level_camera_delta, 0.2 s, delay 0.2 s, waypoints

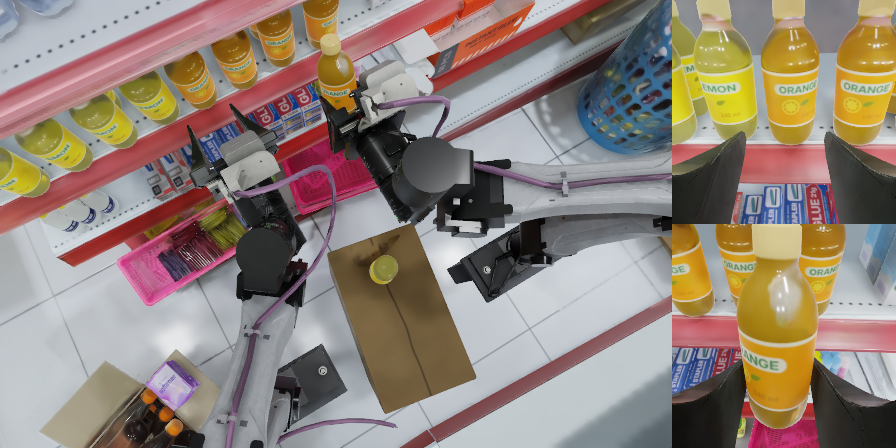R 5 495 286, -49 -2 87, 87 -1 49, 45. L -161 493 244, -48 -31 82, 86 4 51, 58. Camera 1229, 0 98 21, 100 0 0

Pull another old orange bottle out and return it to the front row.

R499500500499499501455 L473490553505501498499
